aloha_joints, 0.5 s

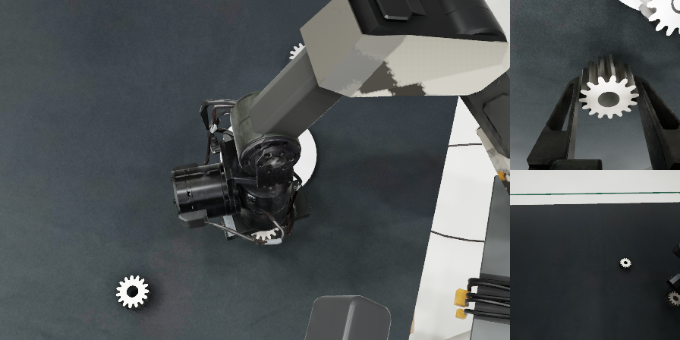R joints 29 97 -73 40 -13 84, 307 128 44, 0 0 -100, -84 -54 0, 41. Camera 258 347 808, 10 -36 -93, -96 -27 0
[0.510, 1.701, -1.268, 0.699, -0.234, 1.462, 0.44]

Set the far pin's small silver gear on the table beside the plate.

[0.498, 1.734, -1.219, 0.614, -0.230, 1.462, 0.00]
